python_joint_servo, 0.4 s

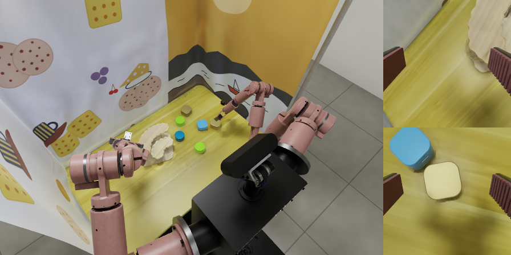R joints -76 102 144 -130 14 121 -46, 432 -380 102, 40 16 -90, 28 -96 -5, 81. L joints 139 -100 -101 -90 -153 0 -9, 508 145 238, 55 -21 -81, -67 -69 -27, 81. Camera -143 292 1226, 44 -36 -82, -63 -78 0
right.servo_j([-1.332, 1.773, 2.510, -2.263, 0.239, 2.106, -0.801])
right.gripper.move(0.081)
left.servo_j([2.433, -1.740, -1.770, -1.574, -2.665, 0.001, -0.158])
left.gripper.move(0.081)

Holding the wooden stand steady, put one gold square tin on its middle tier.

right.servo_j([-1.380, 1.751, 2.440, -2.173, 0.300, 2.015, -0.911])
left.servo_j([2.736, -1.694, -1.931, -1.303, -2.663, 0.066, -0.213])
